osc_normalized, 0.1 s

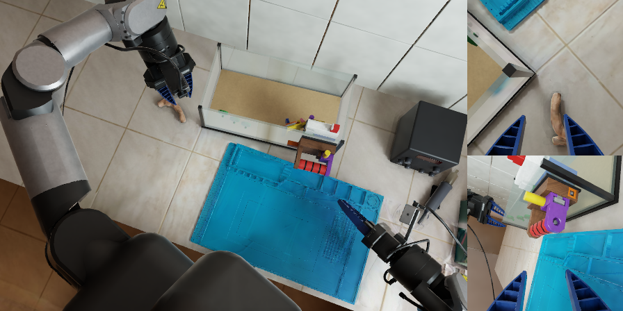R 401 -101 115, 18 96 -24, 37 -29 -88, 38. L 364 382 123, -13 -37 -92, -94 35 -1, 37. Camera 127 12 1055, 21 17 -96, 64 -77 0

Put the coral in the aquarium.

[0.000, 0.000, 0.000, 0.000, 0.000, 0.000, 0.25, -0.003, 0.060, -0.130, 0.021, -0.001, 0.003, 0.26]
